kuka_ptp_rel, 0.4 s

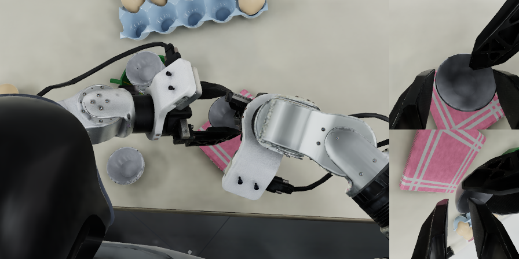R joints -36 -54 26 -30 -38 -24 68, 260 -73 84, 40 42 -81, 15 85 51, 19. L joints -48 37 -33 -22 -39 53 -21, 267 -45 85, 27 -81 -51, -95 -32 2, 56. Camera -17 -195 727, 36 27 -89, 12 -96 -24

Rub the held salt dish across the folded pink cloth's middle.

R: PTP_REL {A1 0.10, A2 0.27, A3 0.46, A4 0.65, A5 -0.86, A6 -0.36, A7 -1.19}
R: GRIP(0.0)
L: PTP_REL {A1 0.07, A2 0.05, A3 0.02, A4 -0.08, A5 0.04, A6 0.00, A7 0.07}
L: GRIP(45.4)
